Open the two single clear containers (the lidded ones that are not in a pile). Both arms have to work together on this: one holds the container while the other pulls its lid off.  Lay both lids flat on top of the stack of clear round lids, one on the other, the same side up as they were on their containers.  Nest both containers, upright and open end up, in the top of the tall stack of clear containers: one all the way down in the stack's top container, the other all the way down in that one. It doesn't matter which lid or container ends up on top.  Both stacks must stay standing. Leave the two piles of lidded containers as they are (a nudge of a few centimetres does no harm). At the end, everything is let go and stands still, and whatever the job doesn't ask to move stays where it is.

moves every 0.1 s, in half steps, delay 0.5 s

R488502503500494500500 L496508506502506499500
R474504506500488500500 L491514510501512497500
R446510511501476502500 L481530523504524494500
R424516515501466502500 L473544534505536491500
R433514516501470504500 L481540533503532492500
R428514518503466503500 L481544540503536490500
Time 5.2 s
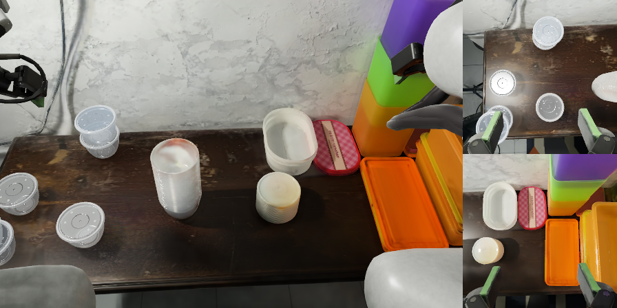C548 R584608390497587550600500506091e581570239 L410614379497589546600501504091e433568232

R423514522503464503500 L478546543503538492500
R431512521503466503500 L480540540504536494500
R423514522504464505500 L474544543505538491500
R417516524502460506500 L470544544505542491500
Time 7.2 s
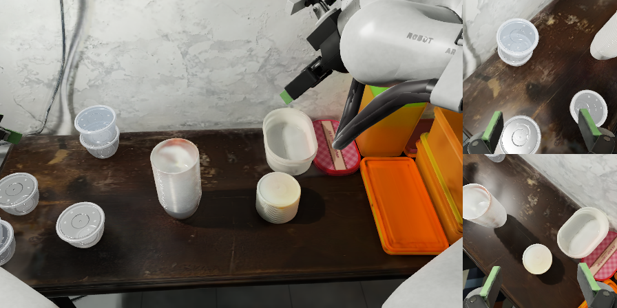C548 R530620398458585531563503578091e605553270 L389648397551578535567489427091e388557267

R419508534503464503500 L461540520503540492500
R415510536503462503500 L460544518505544491500
R423506535503466503500 L464538517504540490500
R417508535503464503500 L464544519506542487500
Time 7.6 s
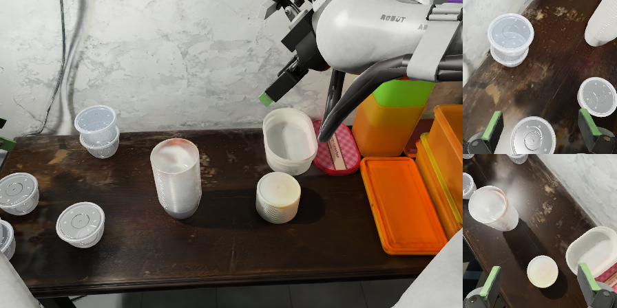C548 R518623399452585523547503588091e605549282 L384656400560576527552489415091e379559278

R415510536503462503500 L462550517505544485500
R425508532503466501500 L465546516505538485500
R419510530501462502500 L464552517505540485500
R415510530501460502500 L461556516505542485500
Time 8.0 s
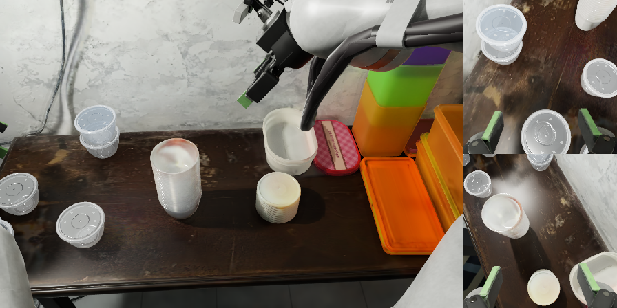C548 R506625402447584515531503595091e601545293 L378663401565575516535489407091e371565287

R423508528501464502500 L462550513505538485500
R418508533503462501500 L460556514505540485500
R414510532503460501500 L457560511505542485500
R421508529503464501500 L460556507504538488500
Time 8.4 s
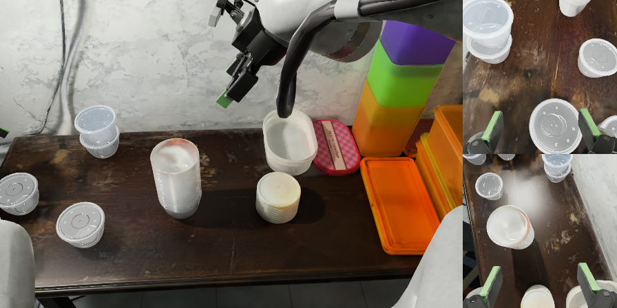C548 R495627404445583507514502599091e593543304 L374670402570572505516490402091e362574295

R420510532503464501500 L459560506504538488500
R422510531503464501500 L460560501504538488500
R428506529503466501500 L461554498503536490500
R442504527503474501500 L464550497503534490500
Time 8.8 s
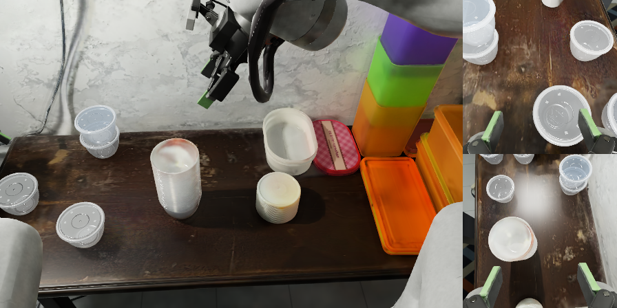C548 R484629406443582496496502600091e582542312 L369678402573568492496493400091e356585303

R456500524501480502500 L468544495503530490500
R469496519501486502500 L473538496501526493500
R478492515501488502500 L474532495501522493500
R484490513499490503500 L477526496500520496500
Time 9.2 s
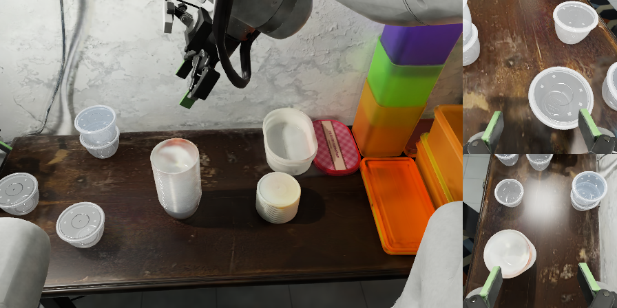C548 R473632408444582487479501598091e569543317 L365686402574565481478496403091e353596311

R487490511499492503500 L480520497499516498500
R491490510500494504500 L481518497499514498500
R495490509 L483518494499514498500
R497490508 L482518492499516498500
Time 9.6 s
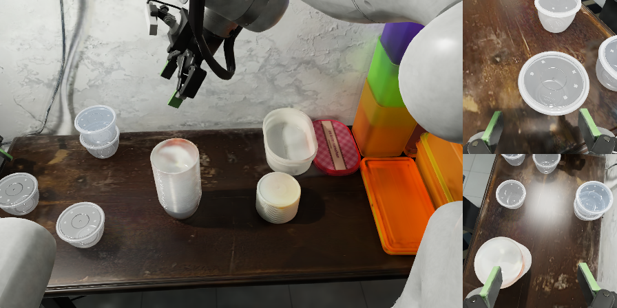C548 R468634410446583484472500596091e560545320 L362692400573563473466499406091e352603316

R499488507 L483518494499514498500
R499488507 L486514497499510498500
R500490506 L487510499497508499500
R500494504 L489506500497506499500
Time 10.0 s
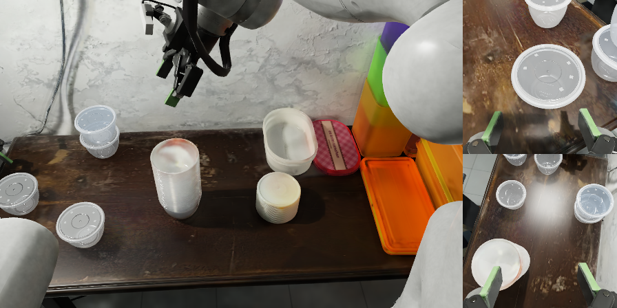C548 R466634410447583483470500595091e558546321 L361694400572562469460500408091e352606319

L489504500
L489504500
L489504500
L490504502
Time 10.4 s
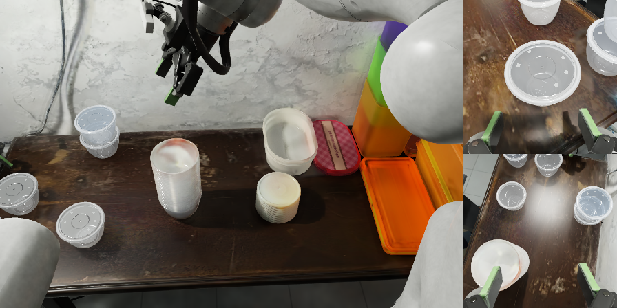C548 R466632411446582482469500595091e558546321 L360696399571562467457501410091e352607320

L494504502
L496502501
hold
hold
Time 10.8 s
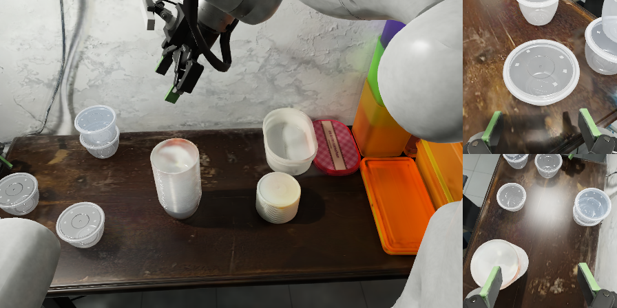C548 R466632411445582482469500595091e558546322 L359696398571561465456501410091e352608321

hold
hold
hold
hold
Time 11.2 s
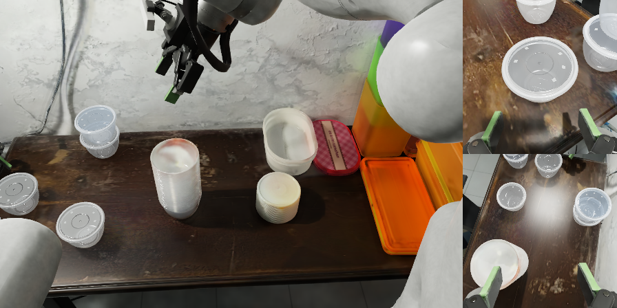C548 R466632411445582482469500595091e558546322 L359696399571561464455500411091e353609323

L509508494
L516518491
L530532484
L541538479
L540538482
L540526482
L538516483
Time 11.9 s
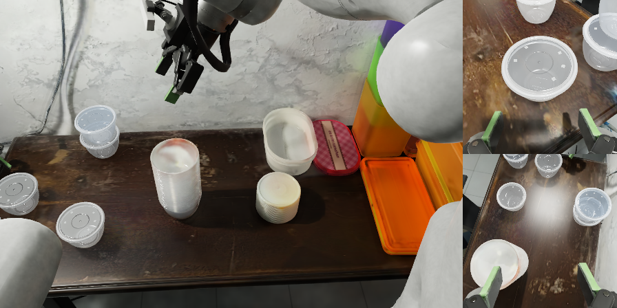C548 R466632411445582482469500595091e558546322 L359697399571561464455500411091e353610322

L535508484501494504500
L533504487501494504500
L530498488500494504500
L528496489500496506500
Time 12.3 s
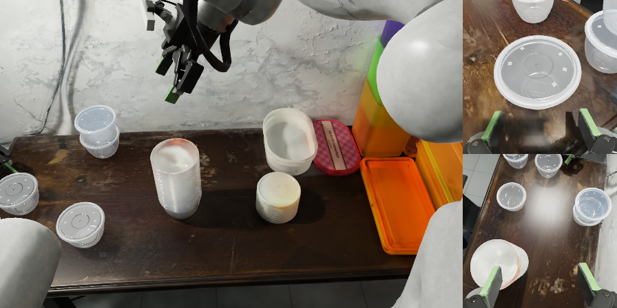C548 R466632411445582482468500595091e558546322 L363701396571560463453500412091e352610321

L527494491500496506500
L527494491500496506500
L522492491500496506500
L516492491499496507500
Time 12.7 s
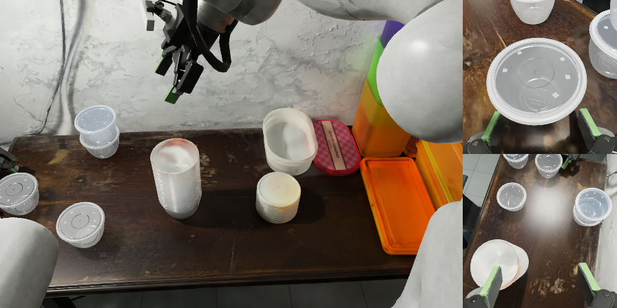C548 R466632411445582482468500595091e558546322 L367703394572559463453501412091e351610318

L512492493499496507500
L509492496499496507500
L509492496500496506500
L507492497500496506500
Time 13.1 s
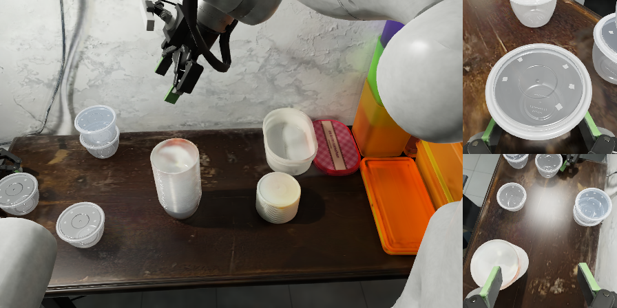C548 R466632411445582482468500595091e558546322 L369704393572559463453502412091e350610316

L507492495500496506500
L506494493
L505498496
L504500499
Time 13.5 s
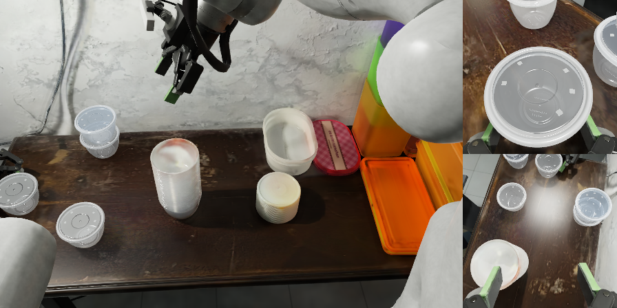C548 R466632411445582482468500595091e558546322 L370704393572560464454501411091e350609315

hold
L501504504
L499502503
L499502503
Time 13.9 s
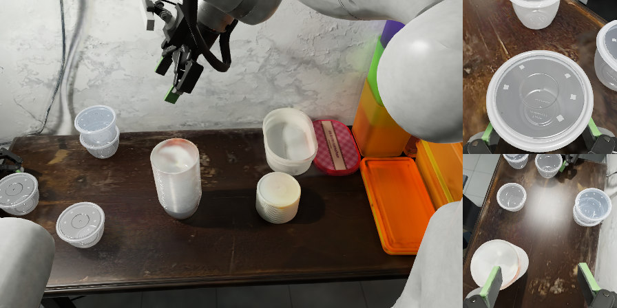C548 R466632411445582482468500595091e558546322 L371702392571562465455500411091e350607314

hold
hold
hold
hold
